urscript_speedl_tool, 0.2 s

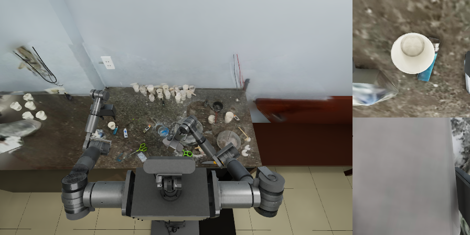R -37 1195 506, -25 96 11, 43 1 90, 54. L -516 1203 721, 0 100 1, 100 0 0, 80. Camera 1315, -1 86 52, 100 1 0

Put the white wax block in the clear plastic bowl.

speedl(in_tool([-0.005, 0.000, 0.002, 0.01, -0.01, 0.00]), a=5) # right
rq_move(211) # right
speedl(in_tool([0.000, 0.000, 0.000, 0.00, 0.00, 0.00]), a=5) # left
rq_move(0) # left
